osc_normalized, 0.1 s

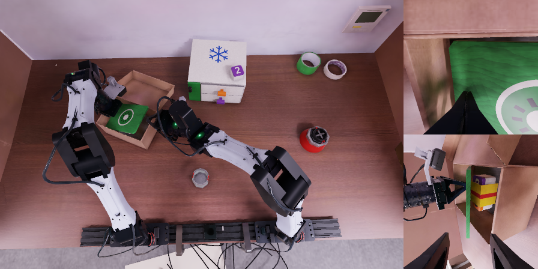R 360 195 157, 36 81 -47, -18 -43 -89, 45. L 440 369 78, 6 -3 -100, -41 -91 0, 0. Camera 29 34 894, 36 -1 -93, -2 -100 0

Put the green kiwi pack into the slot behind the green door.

[0.000, 0.000, 0.000, 0.000, 0.000, 0.000, 0.05, 0.000, 0.000, 0.000, 0.000, 0.000, 0.000, 1.00]
